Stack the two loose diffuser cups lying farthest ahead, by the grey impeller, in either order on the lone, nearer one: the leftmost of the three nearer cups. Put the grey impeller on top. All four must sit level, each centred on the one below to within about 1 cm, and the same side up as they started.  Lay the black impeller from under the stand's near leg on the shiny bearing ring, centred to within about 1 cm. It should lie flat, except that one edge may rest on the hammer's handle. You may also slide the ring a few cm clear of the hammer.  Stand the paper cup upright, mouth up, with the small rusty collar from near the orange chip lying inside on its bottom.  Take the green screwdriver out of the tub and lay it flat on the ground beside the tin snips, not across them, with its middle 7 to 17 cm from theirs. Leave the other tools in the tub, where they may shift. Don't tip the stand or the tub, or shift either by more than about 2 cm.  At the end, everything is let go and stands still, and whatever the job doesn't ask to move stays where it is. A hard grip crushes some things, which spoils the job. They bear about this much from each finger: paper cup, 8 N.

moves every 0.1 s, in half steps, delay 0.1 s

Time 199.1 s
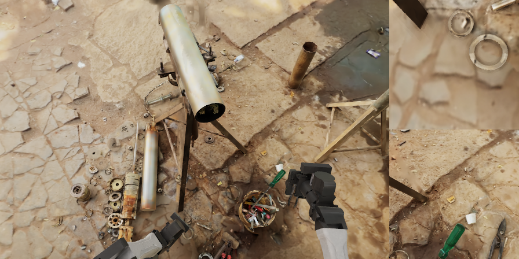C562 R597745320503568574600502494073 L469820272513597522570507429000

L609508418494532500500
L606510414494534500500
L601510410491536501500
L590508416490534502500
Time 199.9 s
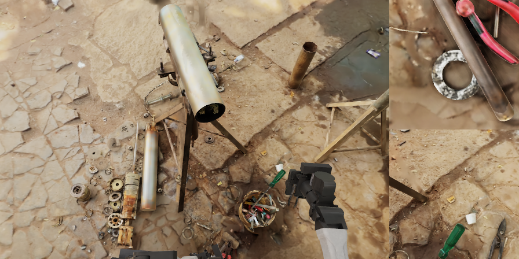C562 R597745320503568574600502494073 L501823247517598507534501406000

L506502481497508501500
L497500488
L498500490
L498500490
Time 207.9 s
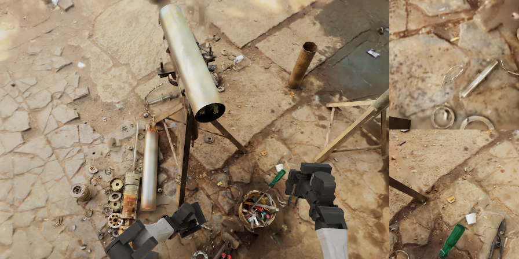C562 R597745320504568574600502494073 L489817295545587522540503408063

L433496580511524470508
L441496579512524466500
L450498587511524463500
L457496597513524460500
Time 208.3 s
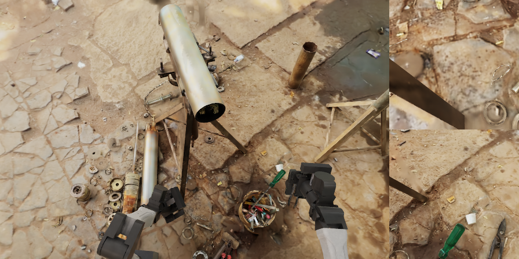C562 R597745320504568574600502494073 L473815316559576529540503408074

L461494598512524457500
L462496595512522455500
L472498582511522459500
L480500572510520461500
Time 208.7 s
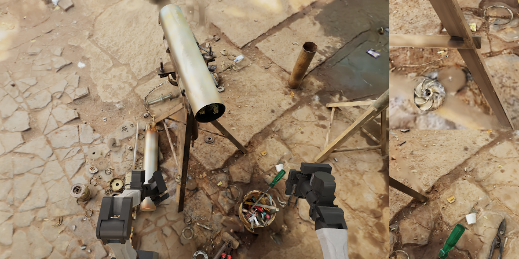C562 R597745320504568574600502494073 L463813333572563530537502407074

L492502551509516469500
L496506535507514473500
L505510509501510481500
L510516498498508488500
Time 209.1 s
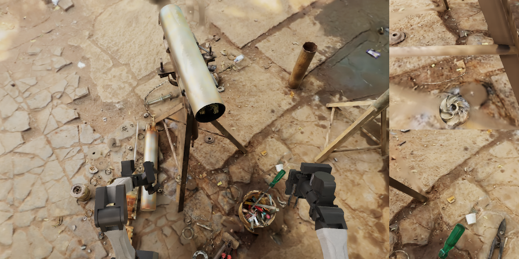C562 R597745320504568574600502494073 L459811345582549529532503405074

L512520488495506491500
L510524487493504495500
L508526486493502495500
L509526484491502496500
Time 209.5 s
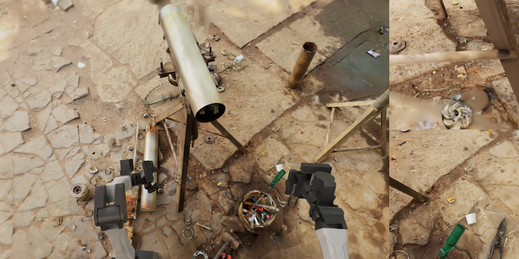C562 R597745320504568574600502494073 L460811345584547528530503405074

L506522485493500497500
L505512493
L504506495
L503506493
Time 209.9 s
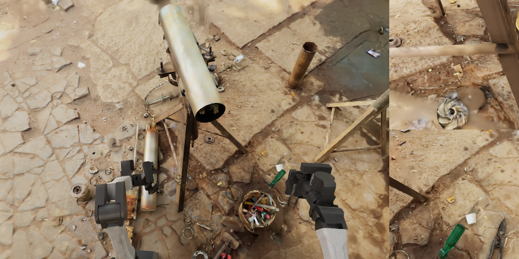C562 R597745320504568574600502494073 L460813344584547527530501405074

L503504493
L503504493
L501504492
L500504494
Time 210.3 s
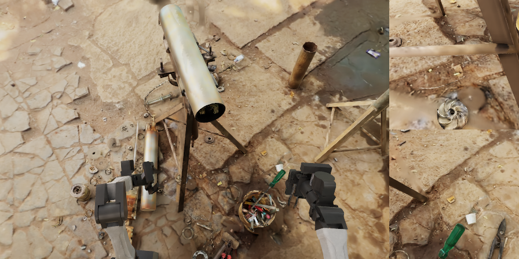C562 R597745320504568574600502494073 L460813344584547527530501405074

L500502496
hold
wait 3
L515518506
L531536513
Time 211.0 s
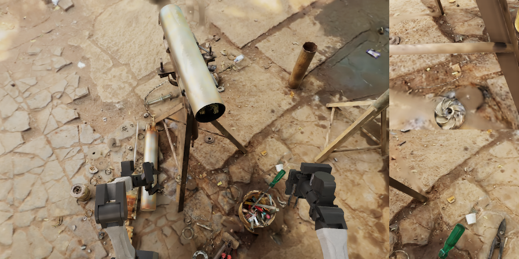C562 R597745320504568574600502494073 L460814344584547528531501405074

L542552513
L550558504489502500500
L547558507490500502500
L542554518495498502500
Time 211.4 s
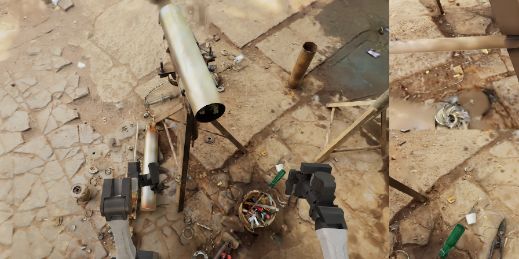C562 R597745320504568574600502494073 L466821346585545527529502404074

L540550528
L539550532
L540546534
L538544533
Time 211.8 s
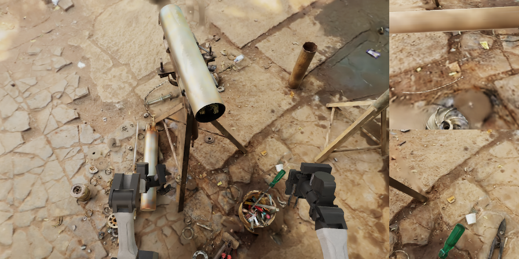C562 R597745320504568574600502494073 L474832347585546526529500404074

L527528529
L520524526
L514522528
L514522528
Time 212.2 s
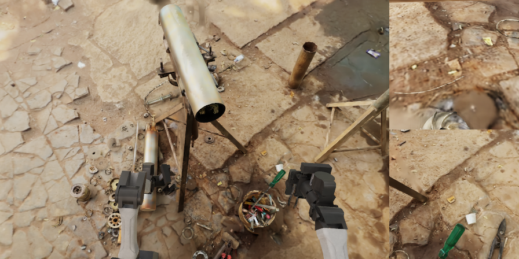C562 R597745320504568574600502494073 L478837349585546526529499404074

L514524523
L513520521
L510516522
L510512522
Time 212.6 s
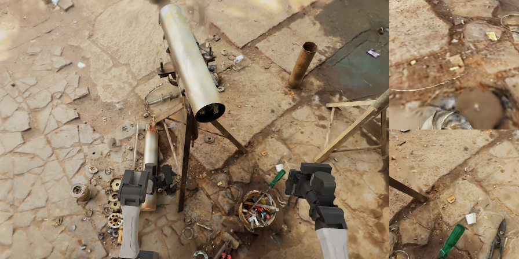C562 R597745320504568574600502494073 L479841349585546526530498405074

L510512524
L510512524
L510512522
L509508521
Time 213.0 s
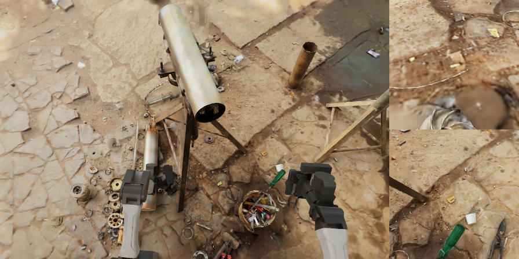C562 R597745320504568574600502494073 L480844350585547526530498405074

L509502519
L507502518
L506502516
L506502516
L506502516
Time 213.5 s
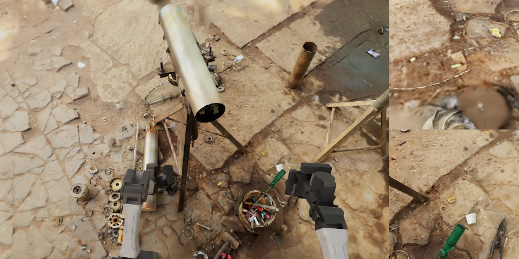C562 R597745320504568574600502494073 L480844351585546526530499405074

L503502512
L501502509
L498502504
hold
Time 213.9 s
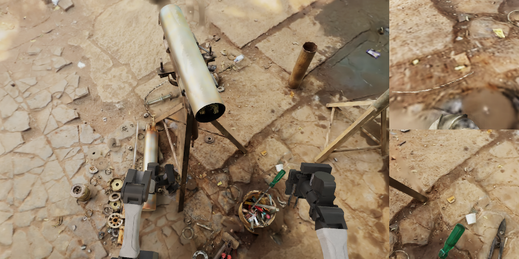C562 R597745320504568574600502494073 L481845352584547527530500405074

hold
hold
L499500502500500500472
L500500500500500500472
L498502499500500500486
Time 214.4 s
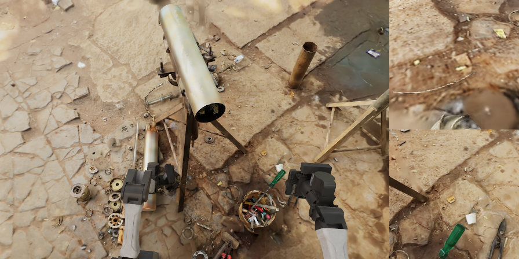C562 R597745320504568574600502494073 L481844353584547527530501405056

L499502497498500499491
L499502497498500499491
L499500497498500499491
L494490498
L491482496
L484470496
L483460495
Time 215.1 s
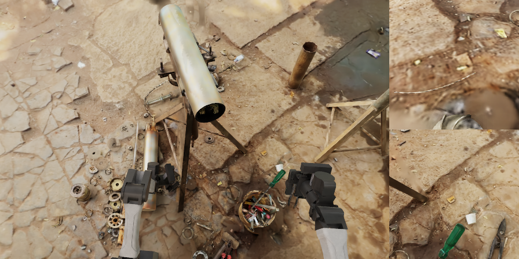C562 R597745320504568574600502494073 L481844352584547526530500404056

L481448494
L478436500
L471420503510500498490
L465408507514500497490
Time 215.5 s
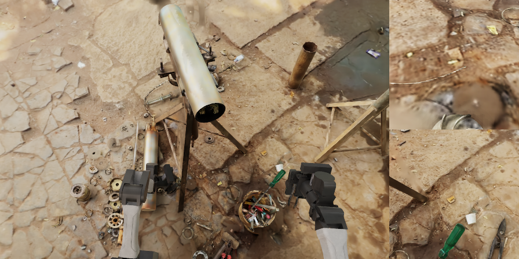C562 R597745320504568574600502494073 L479843348583550524530495405056

L459404504514502497490
L457404499515502495490
L458406497515504495490
L459406494515504495490
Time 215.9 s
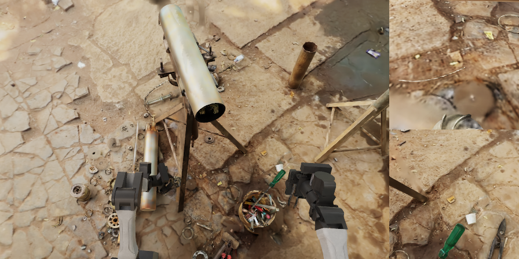C562 R597745320504568574600502494073 L472834347583551525532494405055

L460406496517504496490
L460406496518504494490
L458408487518508494490
L458408476517510496490
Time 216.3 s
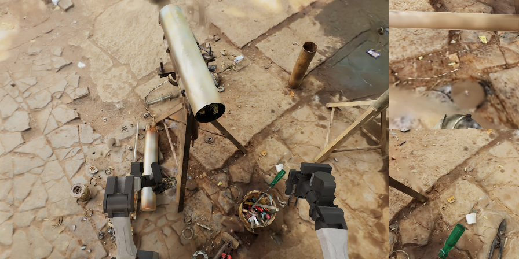C562 R597745320504568574600502494073 L465823343583551524532493405055

L477430441519524497490
L496450412521538496490
L514472389522548494490
L522484386528554495490
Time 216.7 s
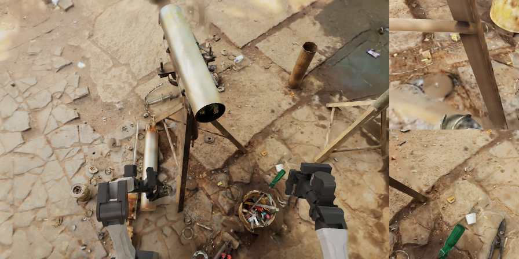C562 R597745320504568574600502494073 L463819326586551508518485403055

L535488396533554494490
L549492404535554493490
L563498403531554494490
L568500396525552493490
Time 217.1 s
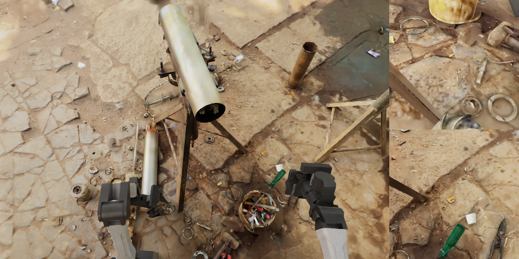C562 R597745320504568574600502494073 L469821306587548487490491401055

L569504394520548493490
L568506396518546493490
L568506396514544493490
L566504395509542493490
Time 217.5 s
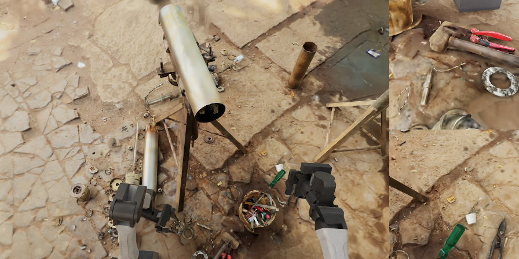C562 R597745320504568574600502494073 L479825288582548468466496406055

L560502404505536493490
L554500412500530496490
L542496431495520496490
L531492442491512496490
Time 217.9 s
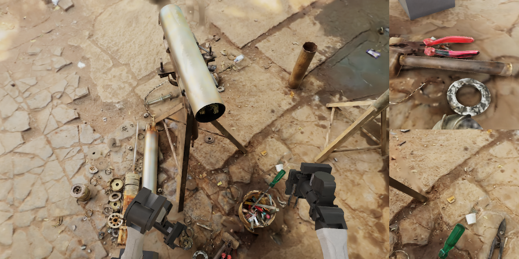C562 R597745320504568574600502494073 L490828272571550451442503419055

L516490463490504498490
L508488475490500498490
L504488486493498497490
L503488488495498496490
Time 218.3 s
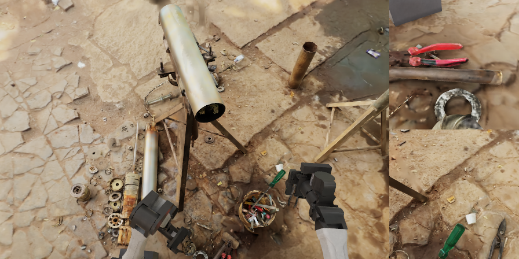C562 R597745320504568574600502494073 L491828268570549448440500420055

L504488491496498494490
L504488491496498494490
L505488493
L505490498
